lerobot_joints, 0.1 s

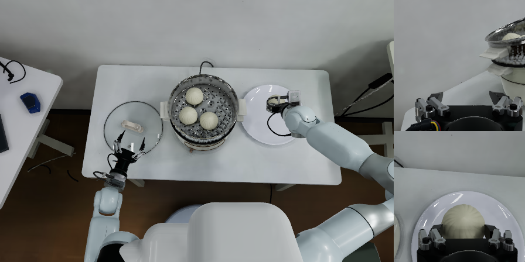R joints 32 31 -90 96 117 -21 32, 598 -305 174, 56 4 -82, 7 -100 0, 71. L joints 95 -66 -42 -112 -2 -2 14, 446 295 178, 95 -21 -22, -28 -89 -35, 85. Camera 76 22 1345, 32 1 -95, 2 -100 -1
{"right_j1.pos": 32.3, "right_j2.pos": 30.5, "right_j3.pos": -89.9, "right_j4.pos": 96.3, "right_j5.pos": 116.6, "right_j6.pos": -20.7, "right_j7.pos": 31.8, "right_grip.pos": 79, "left_j1.pos": 95.1, "left_j2.pos": -66.4, "left_j3.pos": -41.9, "left_j4.pos": -112.2, "left_j5.pos": -1.6, "left_j6.pos": -2.1, "left_j7.pos": 14.0, "left_grip.pos": 94}

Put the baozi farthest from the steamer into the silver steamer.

{"right_j1.pos": 33.3, "right_j2.pos": 32.0, "right_j3.pos": -87.4, "right_j4.pos": 98.5, "right_j5.pos": 119.6, "right_j6.pos": -21.3, "right_j7.pos": 36.2, "right_grip.pos": 76, "left_j1.pos": 94.2, "left_j2.pos": -62.7, "left_j3.pos": -43.1, "left_j4.pos": -111.7, "left_j5.pos": -2.5, "left_j6.pos": -0.7, "left_j7.pos": 17.2, "left_grip.pos": 92}
